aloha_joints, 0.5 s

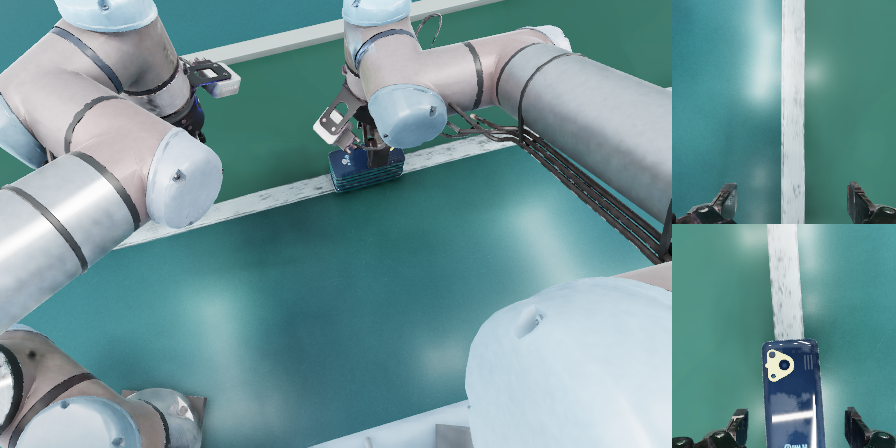R joints 108 -72 103 -123 -91 -87, 500 -1 105, 2 0 -100, -96 -28 -2, 78. L joints 63 -102 123 -111 -90 43, 397 250 180, 0 0 -100, 94 34 0, 87. Camera 77 -2 765, 38 6 -92, 9 -100 -3
[1.091, -1.775, 2.146, -1.932, -1.562, 0.753, 1.00, 1.889, -1.251, 1.806, -2.138, -1.580, -1.519, 0.89]

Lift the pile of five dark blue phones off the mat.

[1.091, -1.775, 2.146, -1.932, -1.562, 0.753, 0.99, 1.813, -1.447, 2.096, -2.520, -1.538, -0.634, 1.00]
